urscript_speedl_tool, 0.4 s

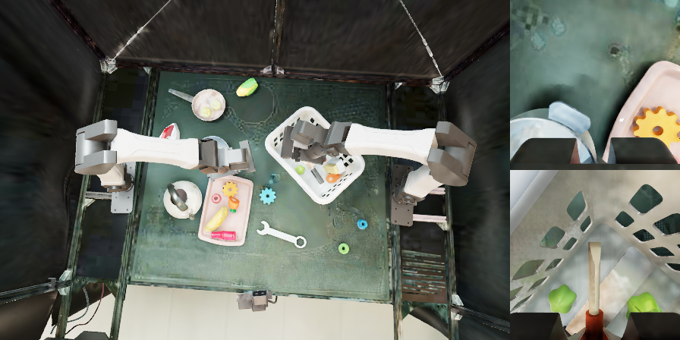R 187 989 252, -26 96 6, 15 -2 99, 16. L -135 990 211, 12 98 14, 24 11 -96, 3. Camera 1030, 0 98 21, 100 0 0

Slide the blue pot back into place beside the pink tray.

speedl(in_tool([0.001, 0.000, -0.002, 0.00, 0.00, 0.00]), a=5) # right
rq_move(255) # right
speedl(in_tool([0.002, -0.001, 0.000, 0.00, 0.00, -0.01]), a=5) # left
rq_move(255) # left
